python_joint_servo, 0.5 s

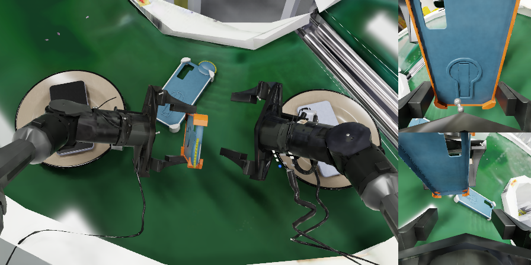R joints 20 97 -62 69 39 54, 347 -26 174, 32 75 -58, 90 -4 44, 83. L joints -10 102 -52 -88 56 -22, 333 58 137, 25 -87 -42, -88 -3 -47, 79. Camera 11 8 871, 41 3 -91, 14 -99 3
right.servo_j([0.342, 1.694, -1.081, 1.203, 0.689, 0.942])
right.gripper.move(0.083)
left.servo_j([-0.173, 1.782, -0.902, -1.533, 0.976, -0.380])
left.gripper.move(0.079)

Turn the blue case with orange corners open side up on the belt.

right.servo_j([0.373, 1.643, -1.062, 1.260, 0.725, 0.952])
left.servo_j([-0.155, 1.819, -0.892, -1.660, 1.060, -0.355])
left.gripper.move(0.067)
